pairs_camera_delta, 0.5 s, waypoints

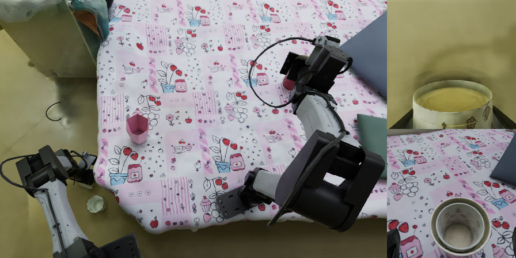R 352 -205 676, 35 -60 72, 93 35 -16, 96. L -512 236 1083, -1 34 94, 97 23 -7, 58. Camera 1161, 8 -41 -91

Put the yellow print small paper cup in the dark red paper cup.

R: position x=-76 y=-11 z=-33 rotation rx=+3.4 ry=-8.2 rz=-16.5 grip=+1 | L: position x=-6 y=-50 z=-56 rotation rx=+0.7 ry=-0.3 rz=-11.8 grip=-1
